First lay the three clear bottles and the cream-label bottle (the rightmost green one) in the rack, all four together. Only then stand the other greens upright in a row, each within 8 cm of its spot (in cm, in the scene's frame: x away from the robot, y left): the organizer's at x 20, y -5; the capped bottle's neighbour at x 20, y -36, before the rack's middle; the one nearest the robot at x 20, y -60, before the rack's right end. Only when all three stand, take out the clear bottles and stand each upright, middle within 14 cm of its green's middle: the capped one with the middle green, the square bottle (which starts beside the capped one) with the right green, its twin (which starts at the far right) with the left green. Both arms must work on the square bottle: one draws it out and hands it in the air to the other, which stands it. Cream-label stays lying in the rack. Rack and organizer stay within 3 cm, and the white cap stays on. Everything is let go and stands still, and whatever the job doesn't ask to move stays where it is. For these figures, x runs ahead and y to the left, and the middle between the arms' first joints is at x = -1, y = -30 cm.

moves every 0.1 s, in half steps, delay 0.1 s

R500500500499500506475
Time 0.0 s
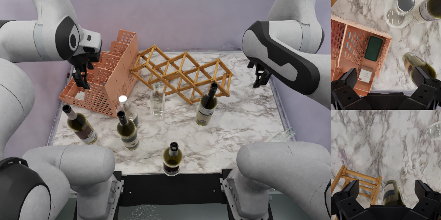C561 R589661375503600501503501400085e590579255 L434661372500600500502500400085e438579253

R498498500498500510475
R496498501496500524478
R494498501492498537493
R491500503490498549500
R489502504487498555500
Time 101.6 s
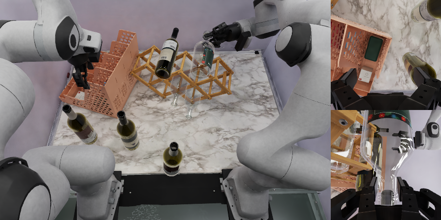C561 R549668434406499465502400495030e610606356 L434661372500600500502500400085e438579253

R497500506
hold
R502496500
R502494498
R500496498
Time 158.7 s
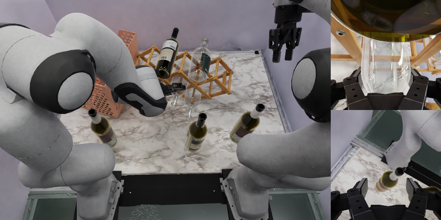C561 R604634372506576435414471459060e587571301 L522703390573553542563424486060e448574311

L500472502
L498474502
L496480501
L494488501
L494494501
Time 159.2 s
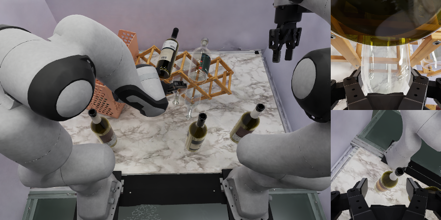C561 R604634372506576435414471459060e587571301 L523699390573553543563423487060e449574308

L494498501
L494498501
L495498503
L495498503
L495498503
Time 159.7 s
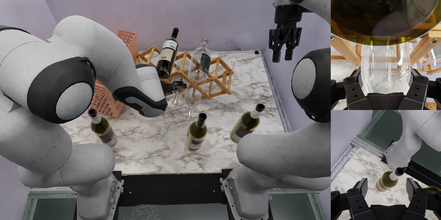C561 R604634372506576435414471459060e587571301 L523699389573553542563424485060e449574307

L495498503
L497500504
hold
hold
hold
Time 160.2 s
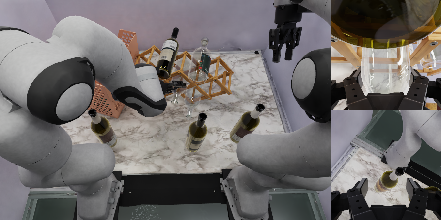C561 R604634372506576435414471459060e587571301 L522699390573553542564424485060e449573307

hold
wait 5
L496500485
L493500470
L487498443
L483494420498496498490
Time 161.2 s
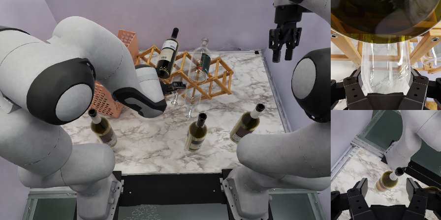C561 R604634372506576435414471459060e587571301 L522700387573554541564424486060e450573304

L482488426
L484478418496492499490
L487470412494488501490
L492468426496488499490
L493462420496488501490
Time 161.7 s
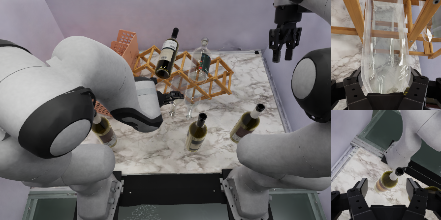C561 R604634372506576435414471459060e587571301 L520700375572557539564424491060e452572292

L492462413494488501490
L492464428496488501490
L493462420496488501490
L494462416498488500490e437526371
L494466430498490500490e438522400
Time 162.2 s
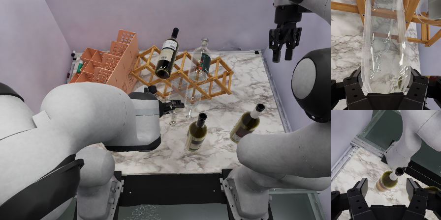C561 R604634372506576435414471459060e587571301 L519697361569561539567425498060e450574270

L495468444495490495490
L495470461490488490490
R498496502502498502492 L498470477476484486490
R495494503505496505492 L500472486467480482490
R489490502512488514493 L506470491459480481490
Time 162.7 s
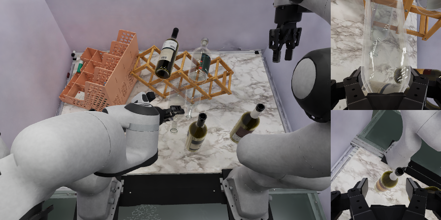C561 R604634372506576435414471458052e587571300 L518693352569562537563423512060e441576260

R486488502521480522500 L509470493456480482490
R480484497527472529500 L511468494456480482490
R475478490533468532500 L515466494454480484490
R469476480535466534500 L521460497456482484490e440492542
R466478474535466534500 L526454502456482482490e442492541
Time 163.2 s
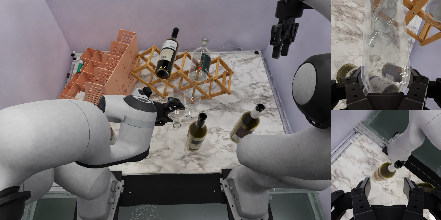C561 R601632376502583445424465446052e586571296 L519688351572564529552424539060e434575264

R461482469535466534500 L529448507458480483490
R458484471535466534500 L533444510458480483490
R456484470535466534500 L536440512458480485490
R454484472535466534500 L538434515456480482490
R452482472535466534500 L544428516457480480490
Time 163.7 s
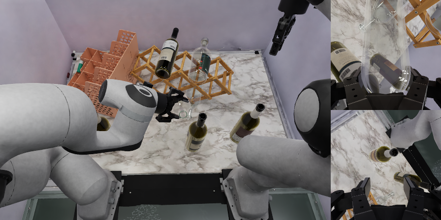C561 R594625374491592461444463426052e584571284 L524680353575563519539434565060e427574269

R450482473535466534500 L550426517455480480490
R448480473535466534500 L555422520455482480490
R448480475535466534500 L561418523453482480490
R448482475533468534500 L567418526455482480490
R449482475533470534500 L570420528454482482490
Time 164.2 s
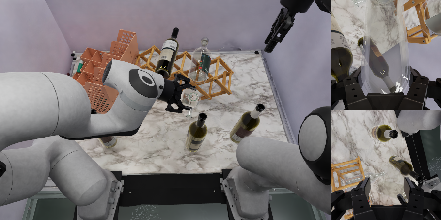C561 R584619373477594476467469411052e583573273 L532667356580559512522453585060e424574270

R461492477526476525500 L557444524466488486490
R465492480524478524500 L562450527466488488490
R465492482524476524500 L568456532465488490490
R466494484522478524500 L565462533467490492490
R468494484524478524500 L575458537467488490490
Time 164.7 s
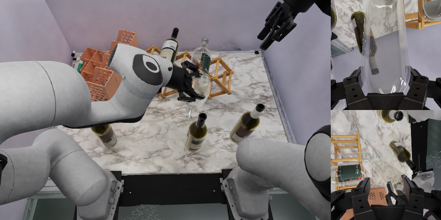C561 R578614371463592484484477404052e584574266 L541654359584554507510471595060e425573272

R468494484524478526500 L582456540465488490490
R470494485524480526500 L582456540465488490490
R474496483522482524500 L583462539469490493490
R478500484521484520500 L575472535474490496490
R482504485517486517500 L568480530478492496490
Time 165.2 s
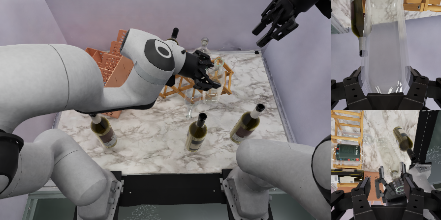C561 R573610371451587489497486401052e586575263 L552645364587550504501490599060e431572278

R484506485516490515500 L561486525482494497490
R484508485514490513500 L553490521486494500490
R486508487512492510500 L545494520488496500490
R488508486511494508500 L535498518492496501490
R488508488511494506500 L533500518494496501490
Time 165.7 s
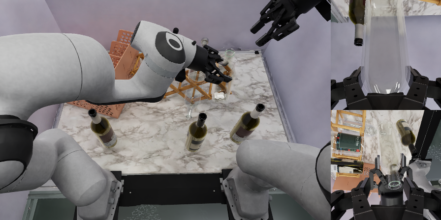C561 R572609371445583491502491400052e588576262 L559641366587549503497499600060e435571282

R486506487511494506500 L534500516494496501490
R484506487511494506500 L536500516494494501490
R484504487511494506500 L537500519494494501490
R488506488509496506500 L531504518496494501490
R490508486510496504500 L528506517498496502490
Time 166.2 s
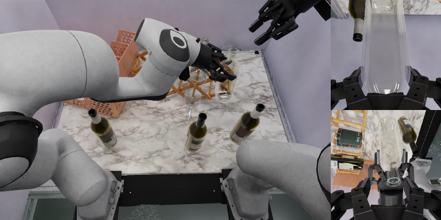C561 R570608372444582491504493400052e588576262 L562639367588548502496502600060e436571284

R492510486508496503500 L522508516
R492510486508496503500 L520508516
R492510486508496503500 L518508515
R492510486508496503500 L518508515
R494510487508498503500 L516506513
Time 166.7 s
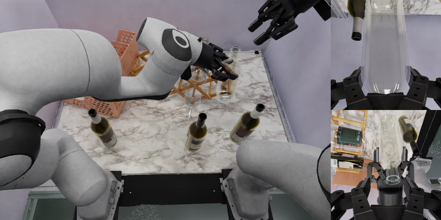C561 R570609371443582492506494400052e588576261 L563640368587549503495503600060e438571285

R496506489 L512506510
R499504492 L507502509
L499500506
L496498501
R501500506 L494496497
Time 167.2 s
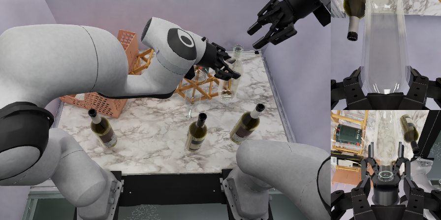C561 R569610369442581494506497400052e588578258 L565641369587549504494503600060e440571287

R501500506 L495496495
R501500506 L495496493
R499500506 L495496493
R499500506 L495496495
R501500506 L495496495
R501500506 L495496495
R501500504 L495498495
R501498504 L495498495
R499496504 L495502495
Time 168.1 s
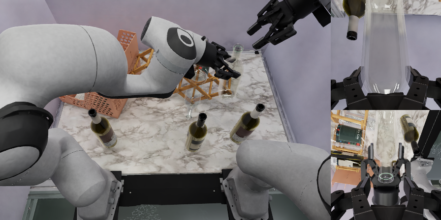C561 R569610370442581494506497400052e588578258 L565640369587549504494503600060e439571287

R500494502 L497504495
R500494502 L497504495
R500494500
hold
hold
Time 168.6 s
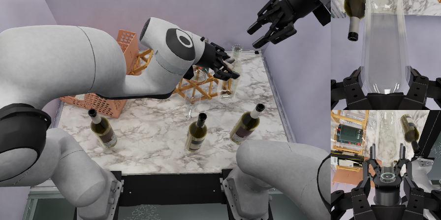C561 R569609370442581494506497400052e588577258 L565641369587549504494503600060e439571287

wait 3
R495514495
R489526492498500502500
R477546490
R469560489497500504500
R473556491
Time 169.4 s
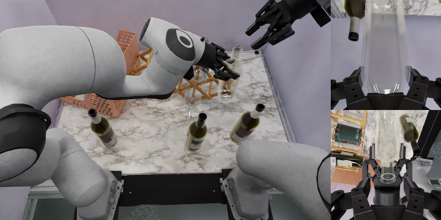C561 R567612370442581492507495400052e588577259 L565641369587549504494503600060e439571287

R473554491
R475546490
R475542490504504501500
R478536488506504501500
R482532487506504501500
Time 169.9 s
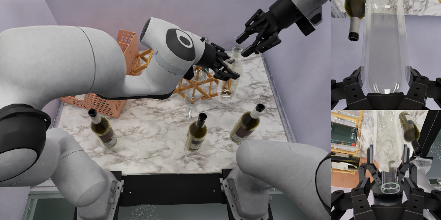C561 R563619370441580490507493401052e587577259 L565641369587549504494503600060e439571287

R484528485506504501500
R487526484506504501500
R486526485508504501500
R486526485508504499500
R488522486506504499500
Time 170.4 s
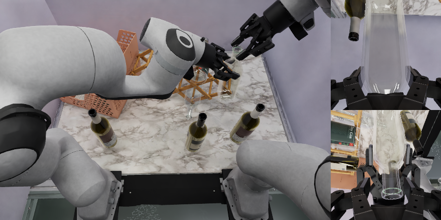C561 R561622370441580490507493401052e587578258 L565641369587549503494503600060e439571287

R492518486506504499488
R496514487506504501488
R498512487506504501490
R498512489506504501500
R500512490506504501500
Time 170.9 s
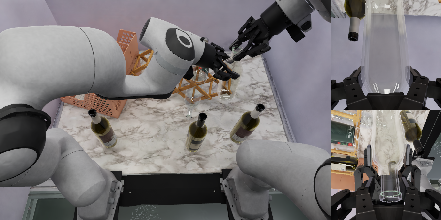C561 R560624370441580490507493401040e587578257 L565641369587549504494503600060e439571287

R500510490506504501500
R500506490
R499502492
hold
hold
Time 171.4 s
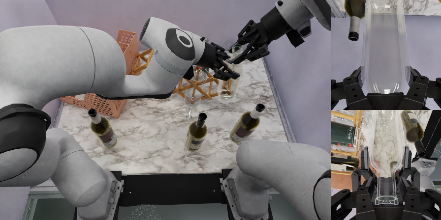C561 R559625368441580493506496400040e586580253 L565640369587549503494503600060e439571287

R501498504498500500460
R501500506498500500460
R501500506498500500463
R502500502496498499472 L499500504
R502500502496498499472 L499500504
